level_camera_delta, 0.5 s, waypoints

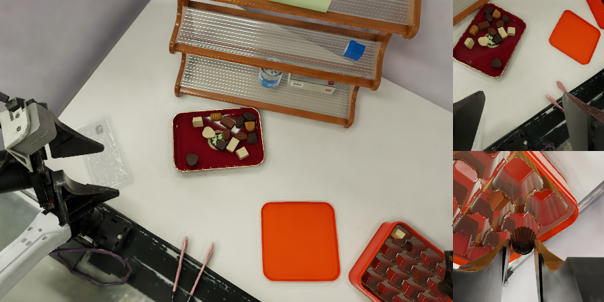R 480 675 -109, 1 99 12, 100 -3 9, 25. L -193 442 96, 84 44 32, 46 -24 -86, 86. Camera 761, 0 96 27, 100 0 0

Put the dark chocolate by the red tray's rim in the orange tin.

R496527498498499503493 L500500500500500500500
